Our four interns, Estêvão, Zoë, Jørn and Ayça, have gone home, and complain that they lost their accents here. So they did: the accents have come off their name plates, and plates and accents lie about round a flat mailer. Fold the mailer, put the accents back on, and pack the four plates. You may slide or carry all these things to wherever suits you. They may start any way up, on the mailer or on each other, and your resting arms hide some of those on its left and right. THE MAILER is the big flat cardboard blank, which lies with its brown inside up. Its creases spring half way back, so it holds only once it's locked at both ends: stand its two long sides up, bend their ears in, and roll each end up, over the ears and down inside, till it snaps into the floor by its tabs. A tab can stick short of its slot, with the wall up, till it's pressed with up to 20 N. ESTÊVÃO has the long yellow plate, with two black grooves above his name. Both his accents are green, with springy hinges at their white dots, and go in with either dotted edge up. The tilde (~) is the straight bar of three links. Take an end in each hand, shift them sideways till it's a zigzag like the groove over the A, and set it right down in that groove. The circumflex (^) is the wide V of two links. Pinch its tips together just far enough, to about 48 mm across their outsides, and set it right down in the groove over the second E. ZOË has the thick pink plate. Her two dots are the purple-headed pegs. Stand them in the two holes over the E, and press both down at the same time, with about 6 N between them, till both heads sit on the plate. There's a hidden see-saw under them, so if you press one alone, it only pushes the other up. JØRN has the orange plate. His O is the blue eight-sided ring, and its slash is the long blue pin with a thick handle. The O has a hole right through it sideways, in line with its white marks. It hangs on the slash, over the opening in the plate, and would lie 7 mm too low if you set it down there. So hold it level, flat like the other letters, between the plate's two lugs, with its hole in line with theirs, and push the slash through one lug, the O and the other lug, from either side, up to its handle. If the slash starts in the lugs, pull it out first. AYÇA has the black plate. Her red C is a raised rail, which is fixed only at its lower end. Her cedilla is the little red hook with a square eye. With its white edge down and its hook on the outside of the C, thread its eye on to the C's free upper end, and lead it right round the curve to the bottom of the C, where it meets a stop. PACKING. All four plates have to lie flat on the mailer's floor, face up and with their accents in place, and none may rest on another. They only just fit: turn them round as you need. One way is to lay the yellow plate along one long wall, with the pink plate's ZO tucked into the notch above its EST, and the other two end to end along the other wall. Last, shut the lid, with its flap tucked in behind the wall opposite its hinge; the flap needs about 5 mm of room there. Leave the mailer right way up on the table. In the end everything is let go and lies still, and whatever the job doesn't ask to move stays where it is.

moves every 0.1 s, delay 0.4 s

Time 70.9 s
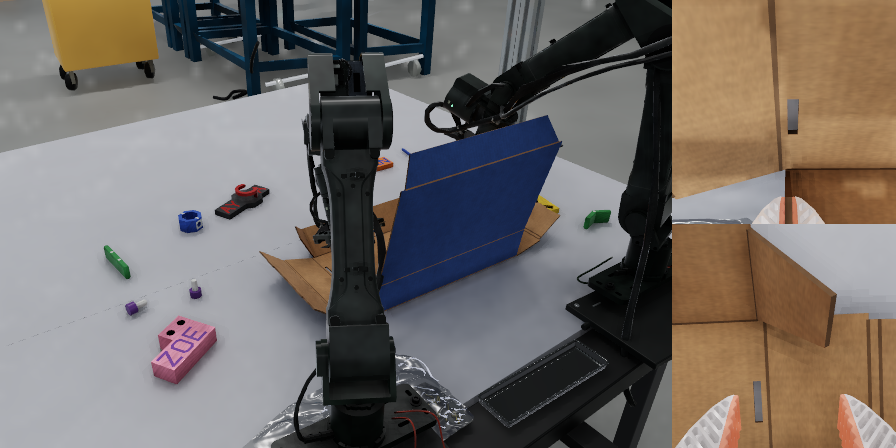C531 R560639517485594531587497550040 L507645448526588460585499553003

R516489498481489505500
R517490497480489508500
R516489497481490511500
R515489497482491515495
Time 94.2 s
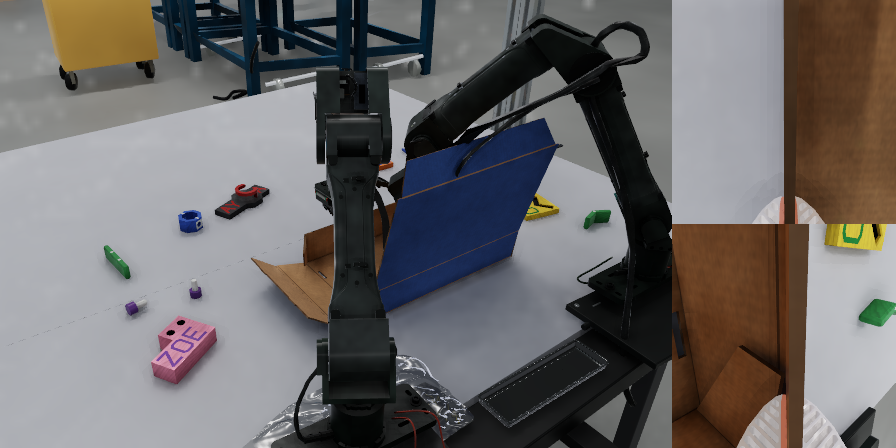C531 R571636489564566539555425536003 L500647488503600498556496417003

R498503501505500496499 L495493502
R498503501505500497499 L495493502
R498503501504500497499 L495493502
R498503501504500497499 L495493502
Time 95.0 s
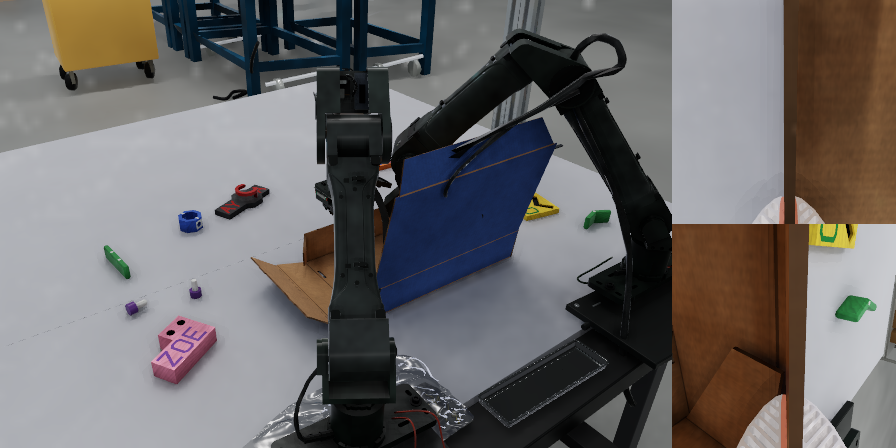C531 R571636489570557543548418531003 L500647489503600498555497417003

R498503501504500498499 L496494502
R498503501503500498499 L496494501
R498503500503500498499 L496495501
R498503500503500498499 L496495501
R498503500503500497499 L497495501
R498503500503500497499 L496495501
R498503500503500498499 L497495501
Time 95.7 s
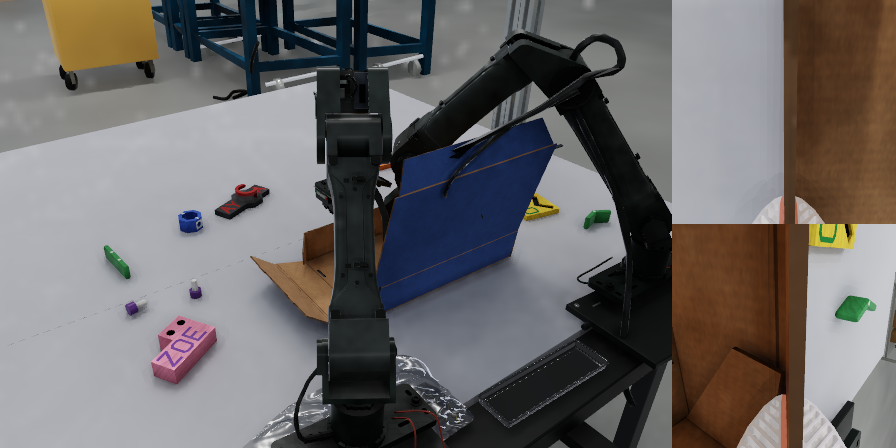C531 R570636489570557543548418530003 L500647489502600498555497417003

R499502500503499498499 L497495500
R499502500503499498499 L497495500
R499502500503500498499 L497495500
R499502500503500498499 L497495500
R499502500503500498499 L497495500
R499502500503499498499 L497498500
R499502500503500498499 L498500500500499500498
R499502500502499497499 L499501499499499500528
R499503500502499497499 L499502499499499499528
R499503501 L501502499499500498516
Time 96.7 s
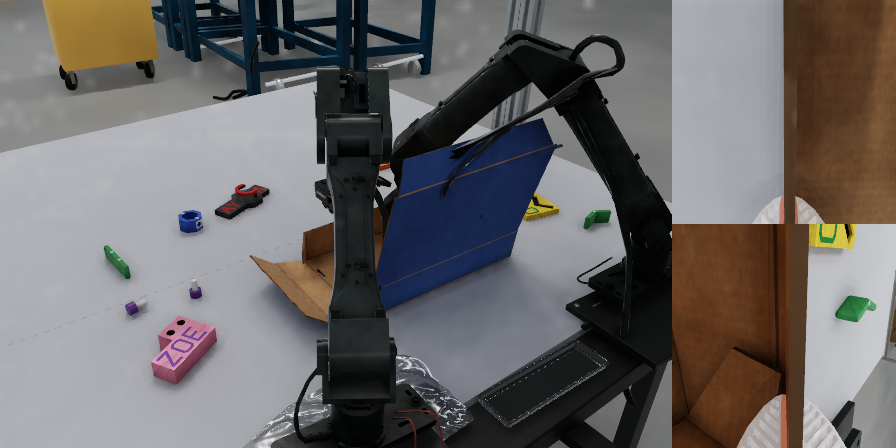C531 R570636489570557543549418529003 L499647489502600499555498416003

R498503501 L503503499
R498503501 L504503499499500497500
R498503501 L504503498499500497500
R498503501 L505503498499500496500
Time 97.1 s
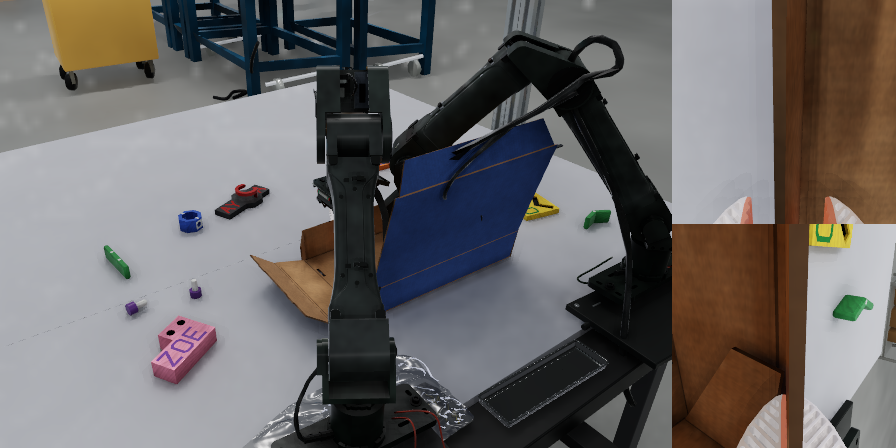C531 R570636489571556543548417528003 L498646490499600499556500417029

R498503501 L505504497498501496500
R498503501 L505495498500501496500
R498502501 L505487499501501496500
R498500501 L506478499501501496500
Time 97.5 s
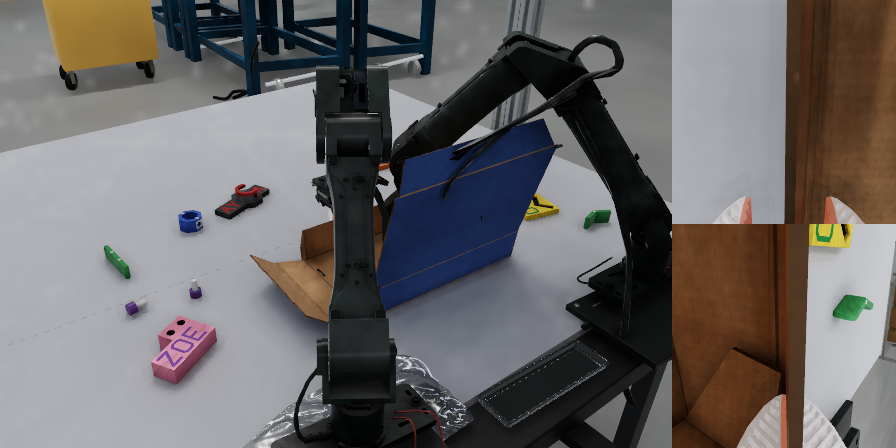C531 R570636489571556543548417528003 L498646490498600500556501417029

R498500501 L506471499501501496500
L505468499501500496500
L504468497501499496500
L500472490499494493500
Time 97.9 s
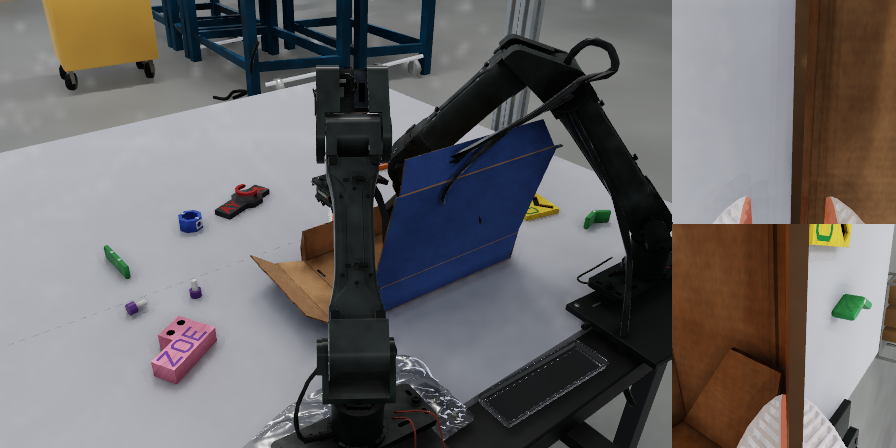C531 R570637488572554544546416528003 L498645490498600500556501417029

L495474482498489490500
L491481477497483486493
L492489473496480484493
L496499468493479482493
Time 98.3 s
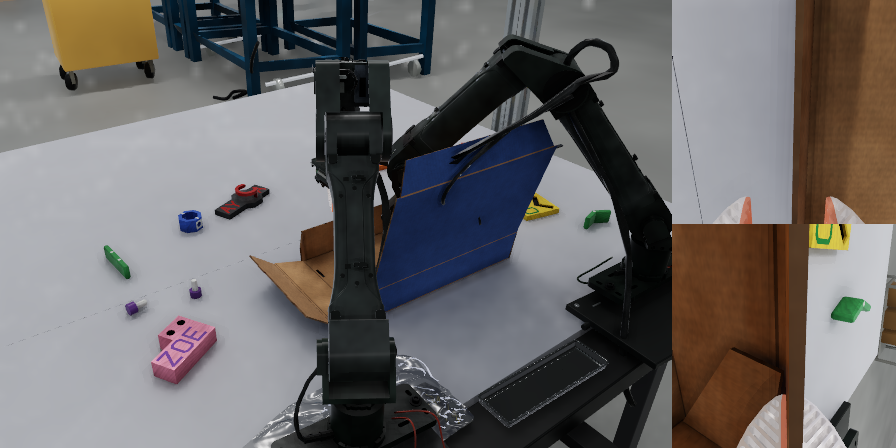C531 R570637489571554545546416528003 L497634489498600501557502418029

L499506466492479480500
L500507466492479480494
L500505467493478480495
L500503469494478480494
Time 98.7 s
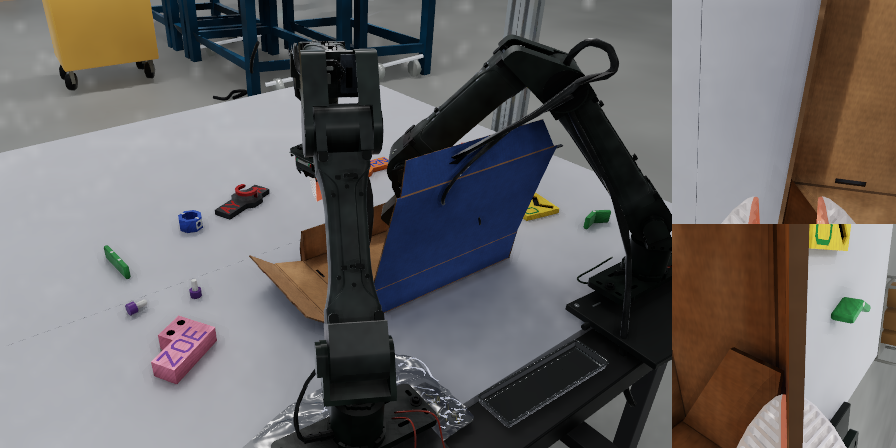C531 R570637489571554545546416528003 L490627485504600502570499429023

L500502471495478480500
L500503472496478479495
L500503473496478479500
L501503473497478479500
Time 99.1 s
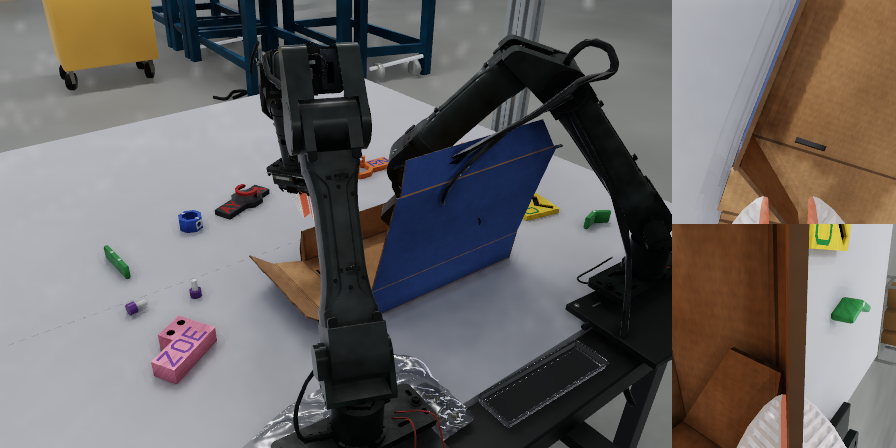C531 R570637489571554545546416528003 L484628473518598498585483451014

L501503474498478480500
L501503475499478480500
L501502475499478480500
L501503476499478479495
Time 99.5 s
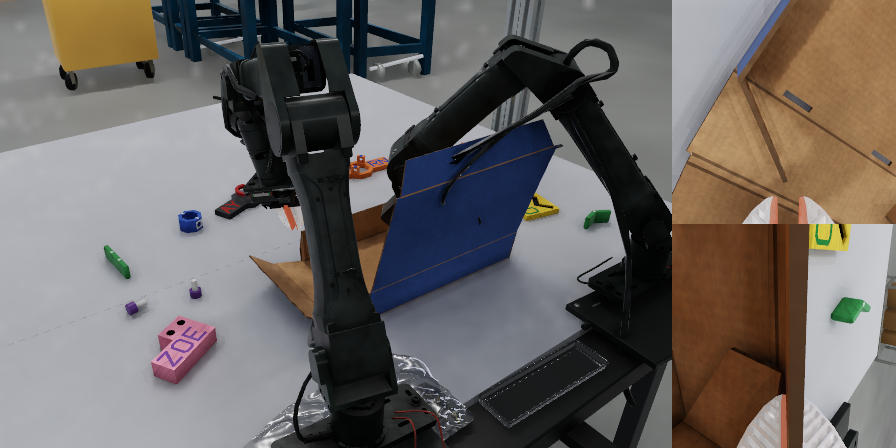C531 R570637489571554545546416528003 L478629464531595501592470474009

L501503477500478479495
L500503478501478479500
L500502478501478479500
L500501479502479480500
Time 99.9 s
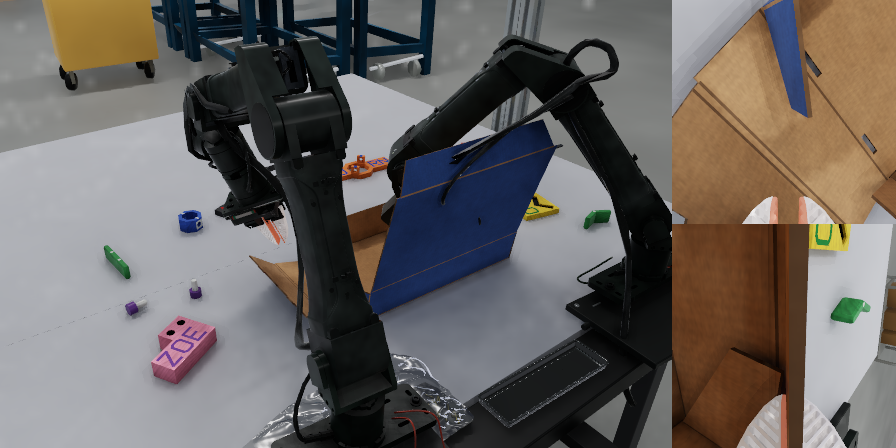C531 R570637489571554545546416528003 L473630456541591509591459497004

L501501481503480481500
L505500488503485484500
L507499491503487485500
L507499493504489486500
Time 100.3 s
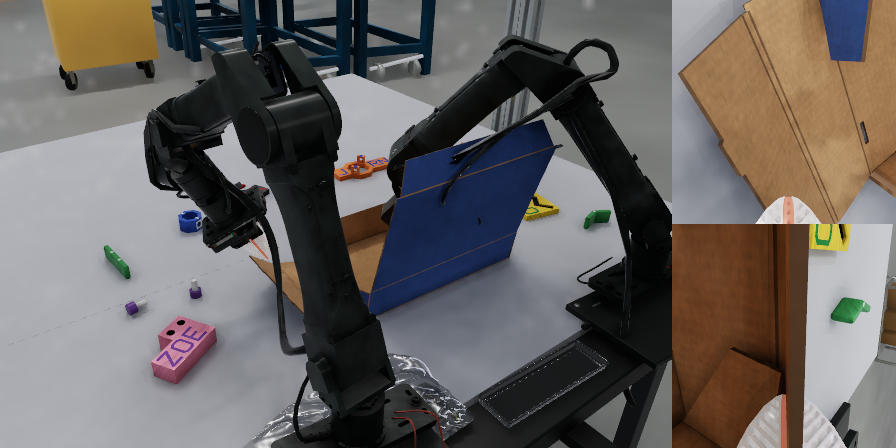C531 R570637489571554545546416528003 L468631448549585518584448517000

L506499492504489486500
L506499494504490487500
L508499496504492488500
L509499497504493489500
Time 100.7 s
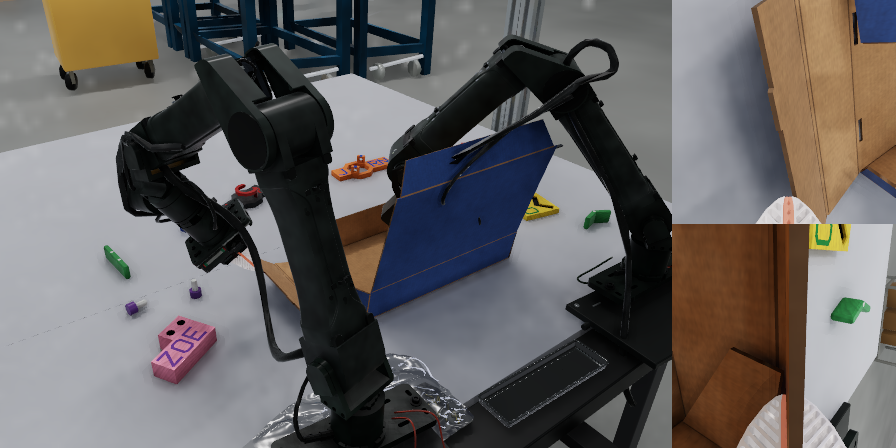C531 R570637489571554545546416528003 L465632442553580527574440531000

L508499496504493489500
L507499496504492489500
L508498498504493490500
L510498500504496491500
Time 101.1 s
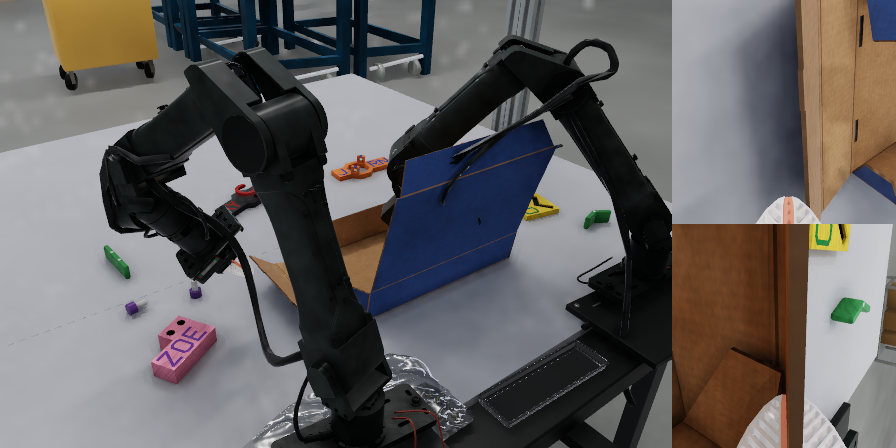C531 R570637489571554545546416528003 L463632440555577532568437536000

L512498502504497492500
L512498502504498492500
L511498502504498492500
L511498502504498493500
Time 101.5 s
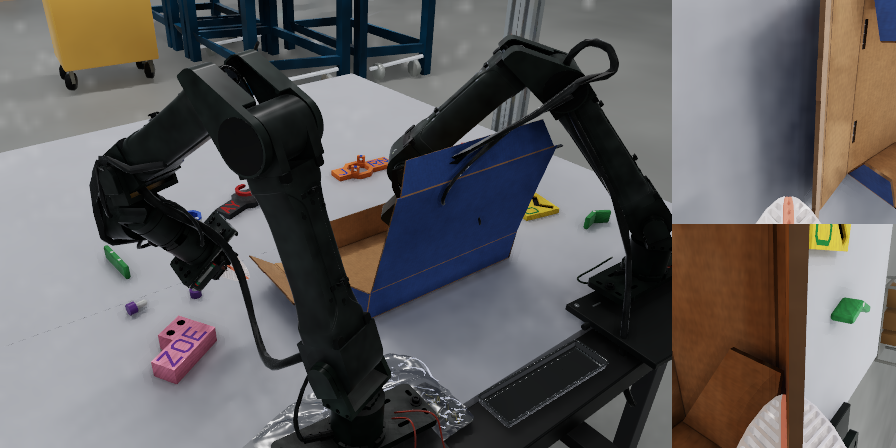C531 R570637489571554545546416528003 L462633438555575535564434540000

L510498503504498493500
L511498502503498493500
L511498502503498493500
L511498502503499493500
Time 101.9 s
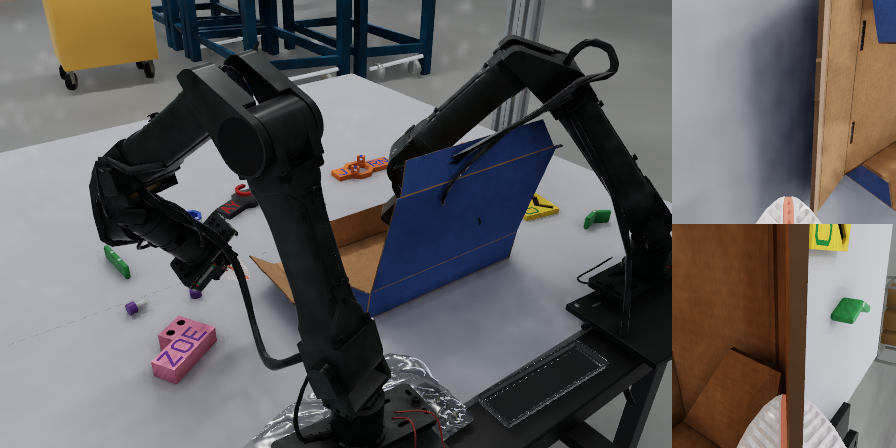C531 R570637489571554545546416528003 L462633438555575536563434540000

L511498502503499493500
L511498503504499493500
L510498503504499493500
L510498503504499493500
L511502503504499494500
L511505504504499494500
L512513503503500493500
L513520503503500492500
L515527502502501491500
L518532501501501489500
L523530503500501489500
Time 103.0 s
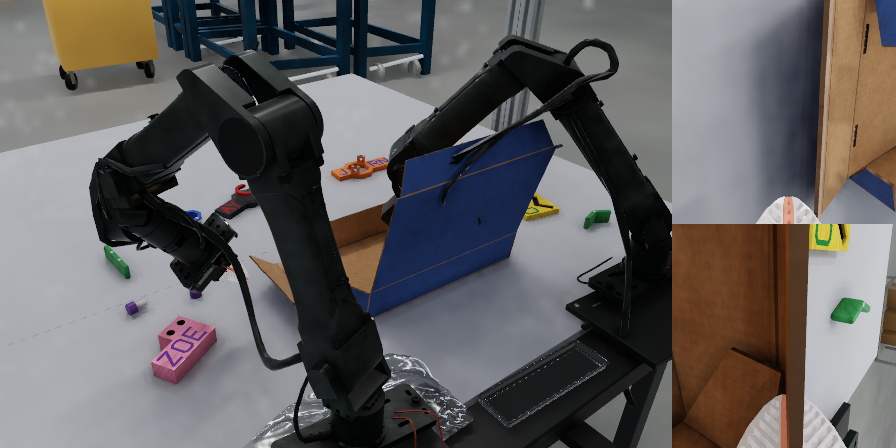C531 R570637489571554545546416528003 L461634438554576537564435540000

L527525505501501489500
L534516510501501489500
L539512512500500488500
L542505513500500487509
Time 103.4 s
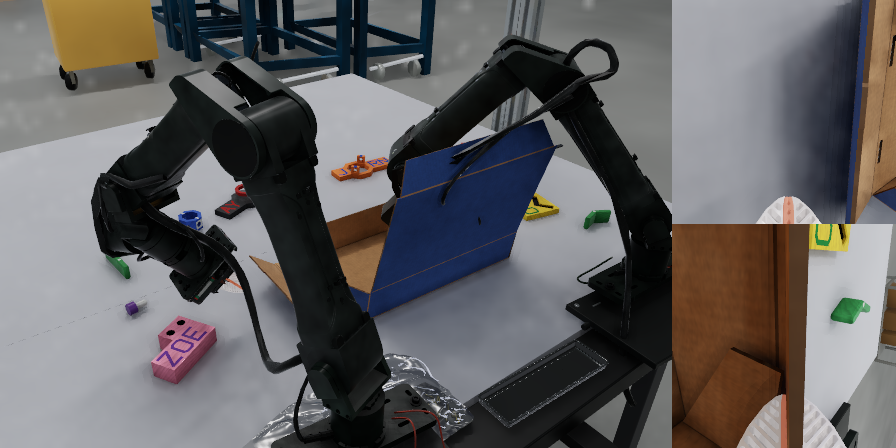C531 R570637489571554545546416528003 L460641439553576538565435539000

L542499513501499487509
L539490513502498487522
L537482513503498487518
L534480513504498488523
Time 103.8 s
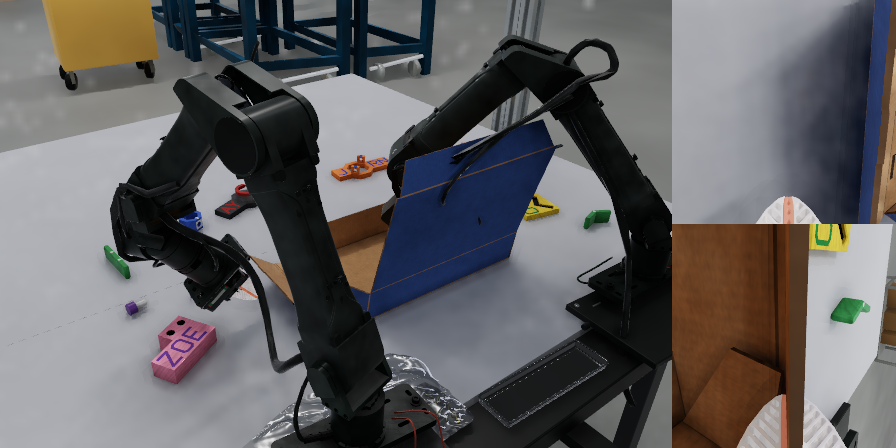C531 R570637489571554545546416528003 L466645442554576536566435538003

L534482512504499488515
L534486510503499488514
L533490509502499489508
L533493509502499489505
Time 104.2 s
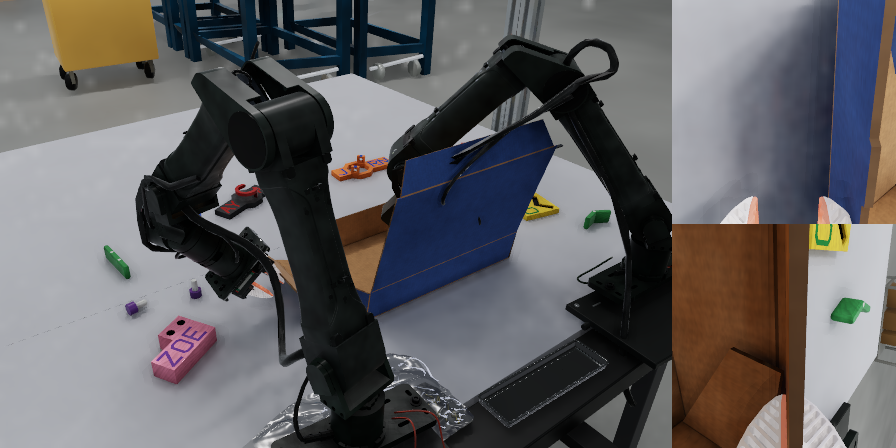C531 R570637489571554545546416528003 L473642447556574537563432538033

L533495508501500490500
L533496507501500489500
L534497507501500489500
L534497507501500489500
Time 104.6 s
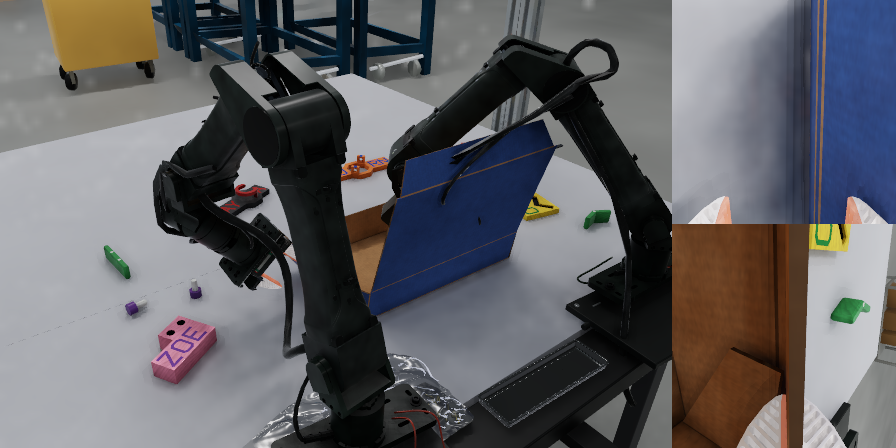C531 R570637489571554545546416528003 L477639450557573539563431537046

L535497506500501489500
L534497506500501489500
L534498505500501490500
L533499504499501490500
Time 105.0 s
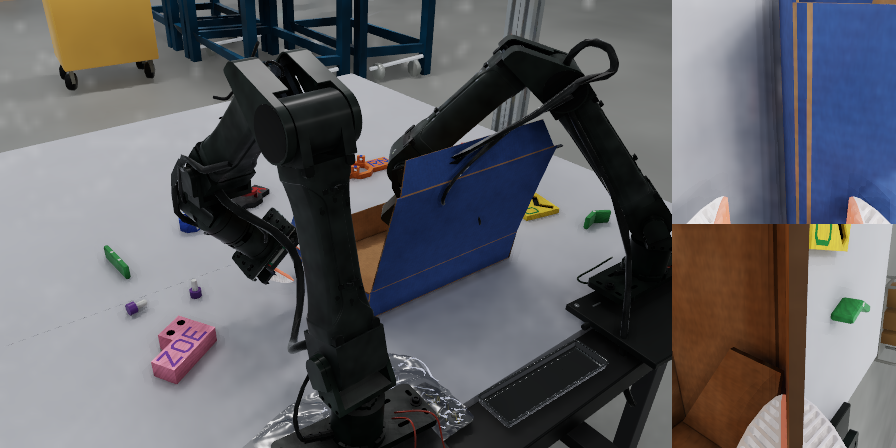C531 R570637489571554545546416527003 L482639453556572540563431536047

L533500503498501491500
L531502501496501493500
L529503499494501496500
L525505496491500500500
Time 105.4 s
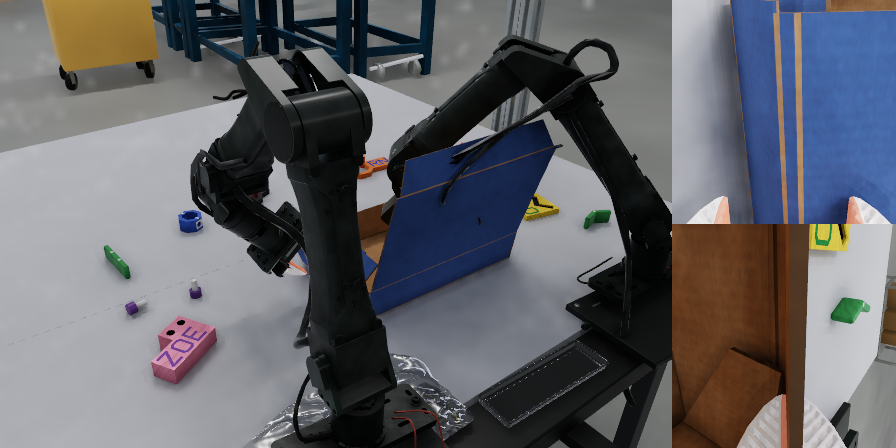C531 R570637489571554545546416527003 L488638458557571541562430535047

L521507495490500504500
L517509494488500508500
L514510495487500510500
L512510495487500512500
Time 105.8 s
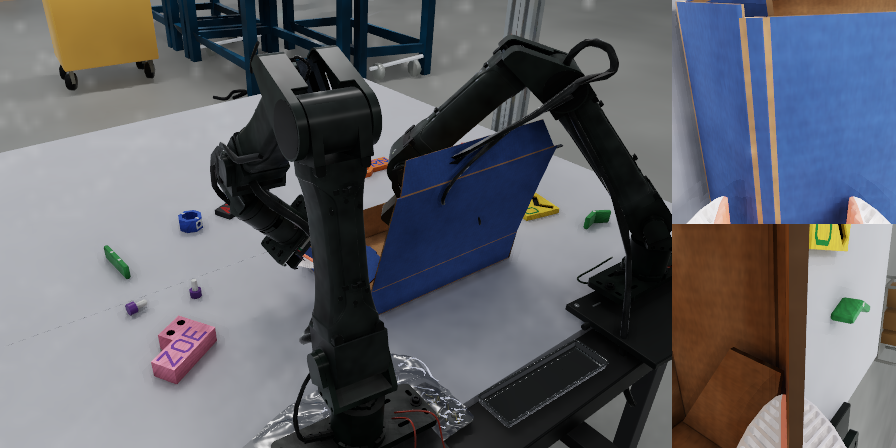C531 R570637489571554545546416527003 L493637461555573540563432537047

L510510495487500513500
L508510495486500514500
L508511494486500514500
L507512494486501514500
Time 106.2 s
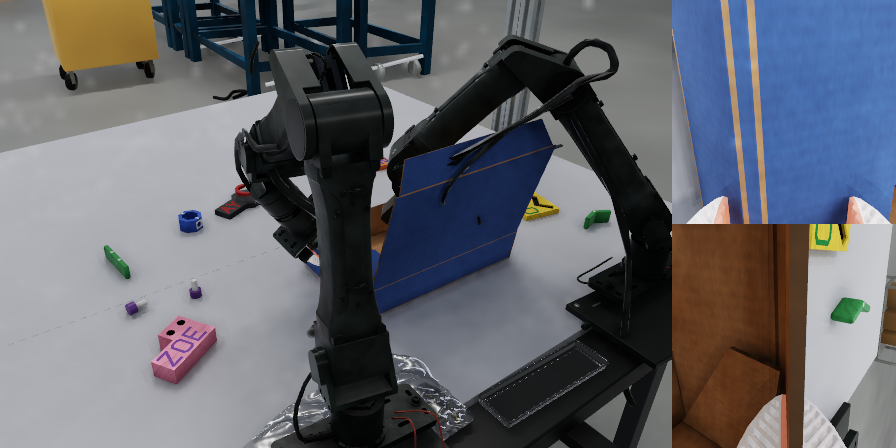C531 R570637489571554545546416527003 L495638462545583533571445543047

L506514493485500514500
L505516493485500514495
L505519493484500514495
L504522492484500513491
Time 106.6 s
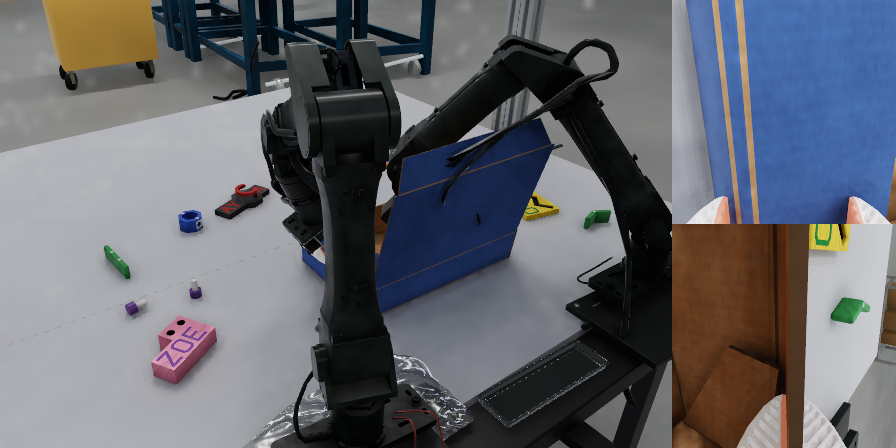C531 R570637489571554545546416527003 L496637462529593524579463549047

L503524492485500513494
L502526491487500510486
L503528490489501507489
L503528490489501504494
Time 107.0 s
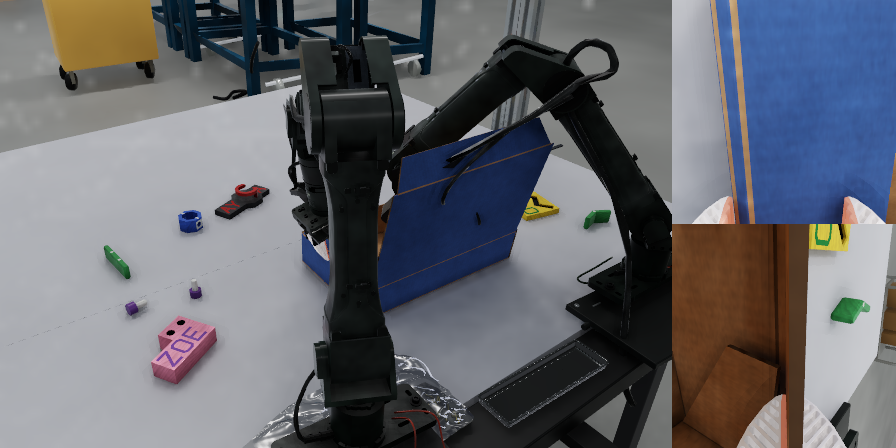C531 R570637489571554545546416527003 L497638462512598513583483553040

L506526490490501501500
L504526489491501499481
L503524487492501498482
L503525487493502497491
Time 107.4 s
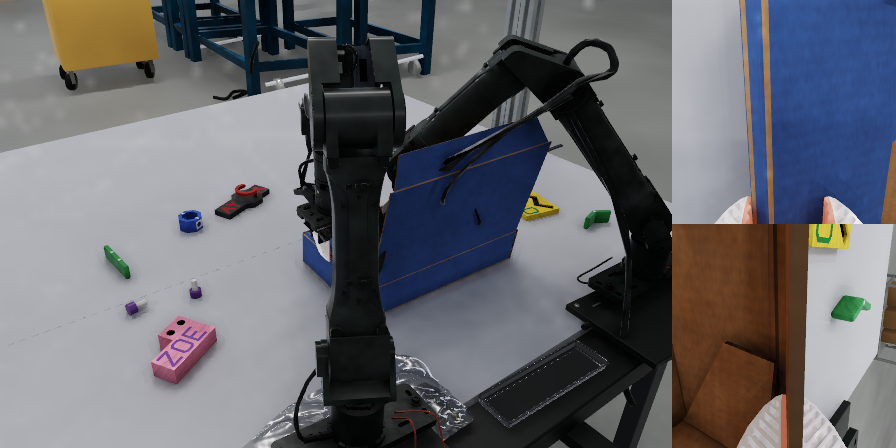C531 R570637488572554544546416528003 L495640462501600508584495555028

L505525487493502496500
L506525487493502495488
R500500502 L507524486492502495489
L507524486492502495490
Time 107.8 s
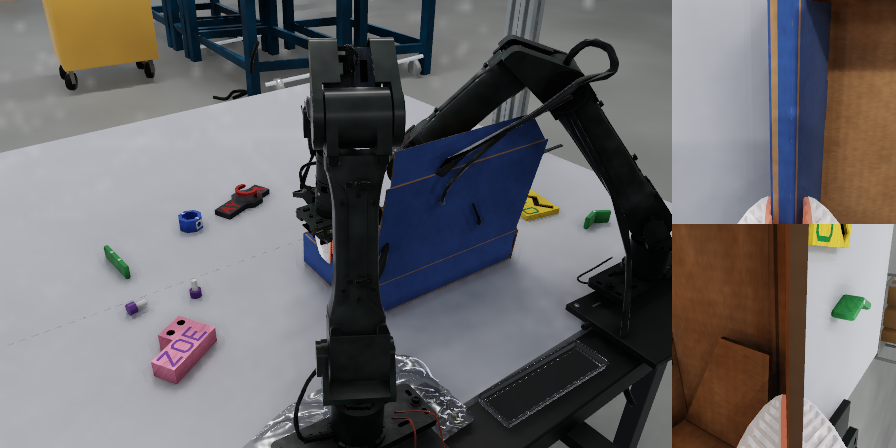C531 R570637488572554544546416528003 L494641461496600506583500555012

L507524487492502495490
L507524486492502495490
L507524487492502495490
L507524487492502495490
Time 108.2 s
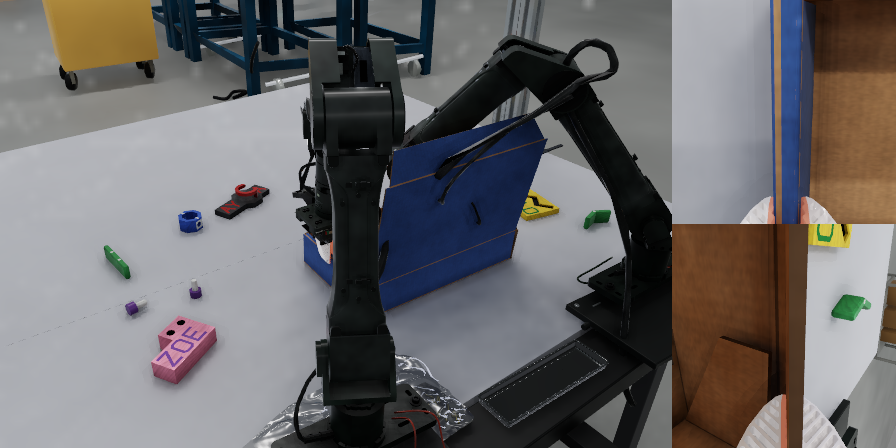C531 R570637488572554544546416528003 L493641461496600506584500555011

L508524487492502495490
L508523487493502495490
L508523487492502495490
L508524486492502495490
L508524487492502495490
L508524487492502495490
L508524487492502495490
L508524487492502495490
L507524487492501495490
L507523487493501495490
L507523487493501495490
L507523486492501495490
L507523486492502496490
L507523487492502496490
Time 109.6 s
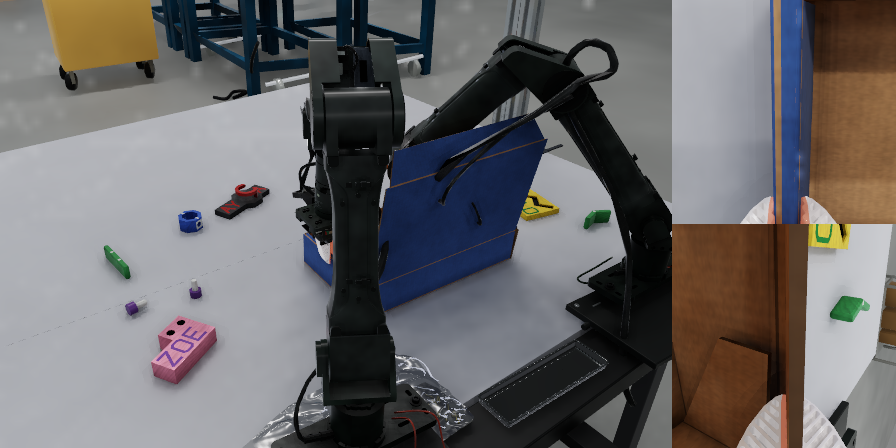C531 R570637489572553545545416528003 L493641461496600507584500555011

L507523487492501496490
L507523487493502496490
L500500500500500500490
hold
hold
hold
hold
L500500500
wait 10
L500500499500500500514
L499500499500500501509
L500501499500500501506
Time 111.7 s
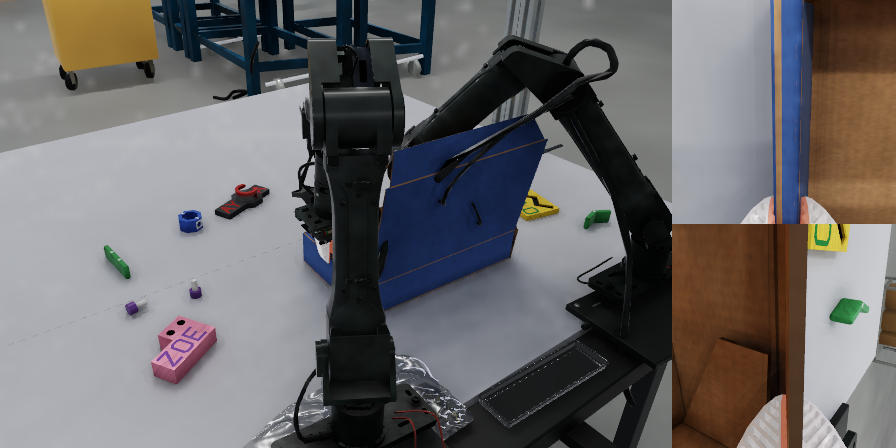C531 R570637489571553545546415528003 L493641462496600507584499555010

R501500496497501500499
R501500496496502500499
R501500496496502499499
R501500496497501500499
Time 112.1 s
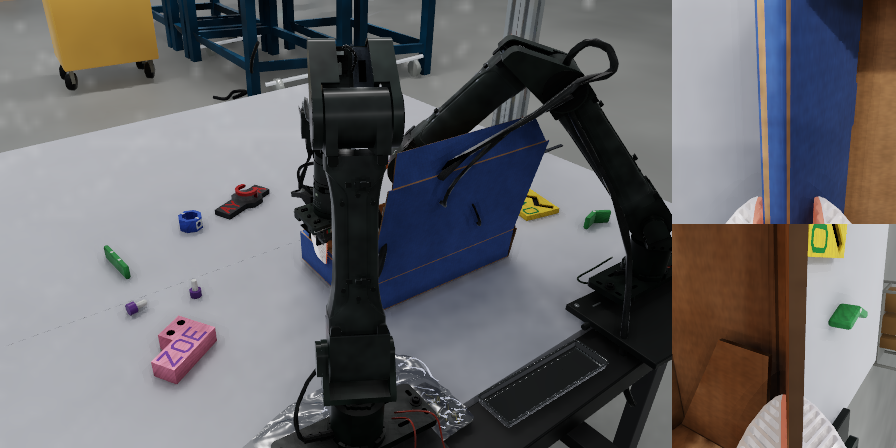C531 R570637490571553547546415526003 L493641462497600507584499555020

R500500495497501500499 L500505499
R501500496496501500499 L500510498
R501500496496501500499 L501515498
R501500496496501499499 L501519497
R501500496496501499499 L502516494
R500500496496501499499 L502518493496500500500
R500500496496501500499 L502519492496500500500
